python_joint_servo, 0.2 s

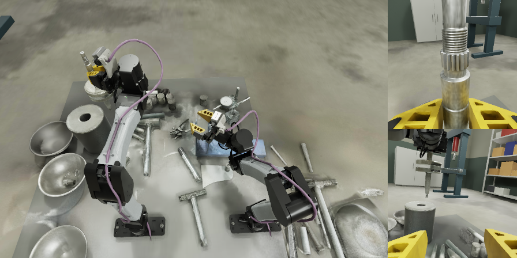R joints 20 77 30 68 -38 4, 306 -8 318, 48 84 28, 84 -53 16, 50. L joints -8 92 94 5 -78 5, 399 336 473, 35 94 2, 94 -35 2, 20. Camera -178 14 958, 57 -1 -82, -3 -100 -1
right.servo_j([0.349, 1.349, 0.524, 1.189, -0.666, 0.067])
right.gripper.move(0.050)
left.servo_j([-0.147, 1.603, 1.632, 0.082, -1.353, 0.093])
left.gripper.move(0.020)

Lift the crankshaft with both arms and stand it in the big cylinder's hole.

right.servo_j([0.195, 1.208, 0.513, 0.871, -0.870, 0.063])
left.servo_j([-0.053, 1.719, 1.673, 0.147, -1.280, 0.093])
left.gripper.move(0.000)
